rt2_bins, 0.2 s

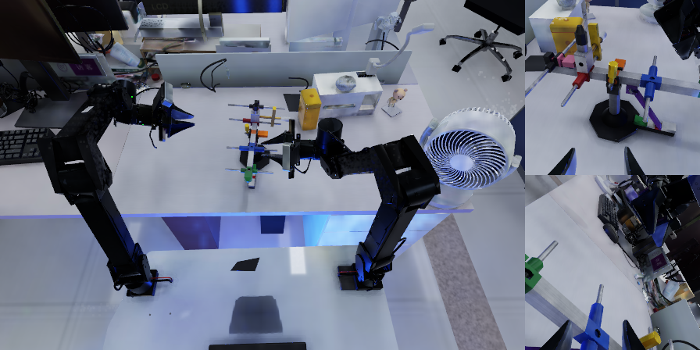R 320 -39 175, 13 99 -9, 63 -1 77, 31. L 399 176 217, 15 -93 -35, -99 -16 1, 30. Camera -195 -25 835, 54 0 -84, -3 -100 -1

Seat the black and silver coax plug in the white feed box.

0 130 131 115 132 81 130 161 128 128 128 128 128 128 164
